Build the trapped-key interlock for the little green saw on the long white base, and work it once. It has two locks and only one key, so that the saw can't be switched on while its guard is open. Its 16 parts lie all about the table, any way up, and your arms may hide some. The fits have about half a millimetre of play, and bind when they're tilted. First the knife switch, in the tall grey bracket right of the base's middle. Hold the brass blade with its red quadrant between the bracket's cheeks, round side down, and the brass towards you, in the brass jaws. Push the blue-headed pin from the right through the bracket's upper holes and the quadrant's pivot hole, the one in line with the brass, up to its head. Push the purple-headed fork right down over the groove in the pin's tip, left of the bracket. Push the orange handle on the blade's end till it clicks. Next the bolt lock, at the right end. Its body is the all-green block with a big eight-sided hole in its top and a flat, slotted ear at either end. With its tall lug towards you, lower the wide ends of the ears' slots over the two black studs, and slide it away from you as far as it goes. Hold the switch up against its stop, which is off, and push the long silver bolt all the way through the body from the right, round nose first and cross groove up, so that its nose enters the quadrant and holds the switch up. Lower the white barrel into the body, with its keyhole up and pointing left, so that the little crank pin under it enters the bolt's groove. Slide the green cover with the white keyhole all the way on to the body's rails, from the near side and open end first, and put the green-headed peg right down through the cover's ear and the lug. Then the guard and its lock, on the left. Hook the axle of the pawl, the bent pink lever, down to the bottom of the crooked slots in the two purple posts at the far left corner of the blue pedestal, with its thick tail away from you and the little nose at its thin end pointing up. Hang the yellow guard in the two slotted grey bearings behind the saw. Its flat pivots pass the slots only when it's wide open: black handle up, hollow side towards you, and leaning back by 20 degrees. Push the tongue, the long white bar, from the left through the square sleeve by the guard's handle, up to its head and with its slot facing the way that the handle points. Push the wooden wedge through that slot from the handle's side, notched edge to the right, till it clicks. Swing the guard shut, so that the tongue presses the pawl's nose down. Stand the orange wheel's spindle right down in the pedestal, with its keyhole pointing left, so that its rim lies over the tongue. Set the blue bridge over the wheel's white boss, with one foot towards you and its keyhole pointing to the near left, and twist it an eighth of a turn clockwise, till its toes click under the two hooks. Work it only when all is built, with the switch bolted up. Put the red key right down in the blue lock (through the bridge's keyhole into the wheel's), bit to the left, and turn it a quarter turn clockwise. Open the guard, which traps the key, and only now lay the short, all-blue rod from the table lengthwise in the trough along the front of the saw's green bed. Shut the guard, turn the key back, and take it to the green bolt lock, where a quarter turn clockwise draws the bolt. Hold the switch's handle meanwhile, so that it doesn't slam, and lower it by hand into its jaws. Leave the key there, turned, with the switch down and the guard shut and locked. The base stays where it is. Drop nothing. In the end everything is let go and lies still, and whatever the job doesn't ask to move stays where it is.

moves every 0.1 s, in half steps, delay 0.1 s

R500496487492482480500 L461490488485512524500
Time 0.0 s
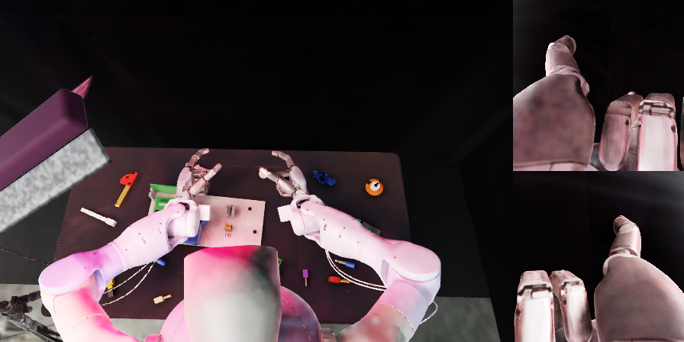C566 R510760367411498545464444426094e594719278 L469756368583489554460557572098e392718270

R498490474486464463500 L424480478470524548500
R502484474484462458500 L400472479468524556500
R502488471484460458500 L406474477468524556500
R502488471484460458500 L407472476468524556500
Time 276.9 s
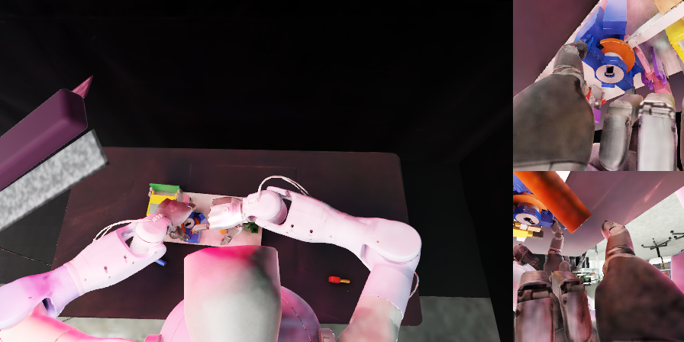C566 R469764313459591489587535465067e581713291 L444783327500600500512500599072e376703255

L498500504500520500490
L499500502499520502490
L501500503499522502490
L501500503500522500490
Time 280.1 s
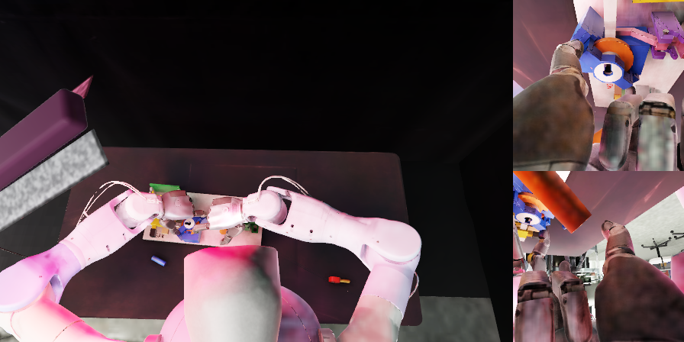C566 R469764313459591489587535465067e581713291 L445783329499600500579501561076e380700264

hold
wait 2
L500500500500500500507
L499502502500500500507
hold
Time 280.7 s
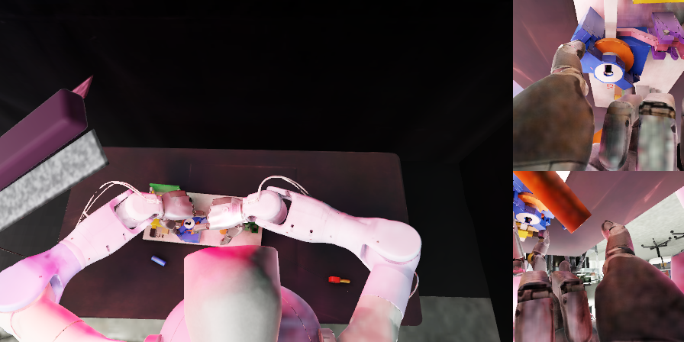C566 R469764313459591489587535465067e581713291 L445783329499600500579501561076e380700264

L498502499
hold
Le502488505
Le502488505
L500498504
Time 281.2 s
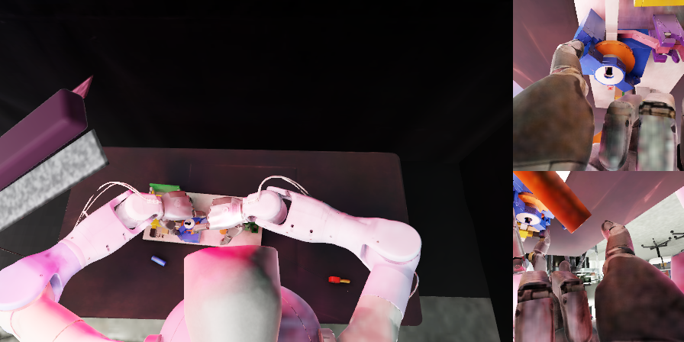C566 R469764313459591489587535465067e581713291 L445783329499600500579501561078e380699264

hold
hold
hold
hold
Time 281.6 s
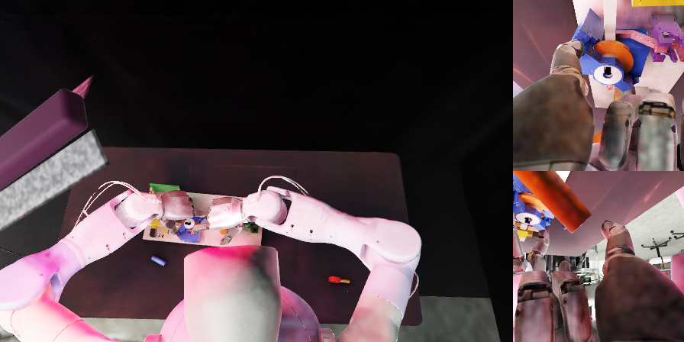C566 R469764313459591489587535465067e581713291 L445783329499600500579501561078e380699265

hold
hold
R539490482493500492496 L498496499
R579480462484502483500 L497492501
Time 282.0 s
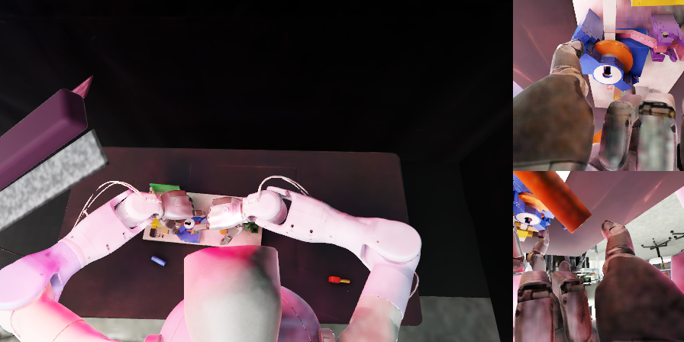C566 R470764312460591488587533464067e582712290 L445783330499600500579501561078e380698265

R597480465482506479494 L496490503
R600484469483508480495 L496490503
R603490480483514484492 L497490501
R605494490484518487495 L497492501e500482504
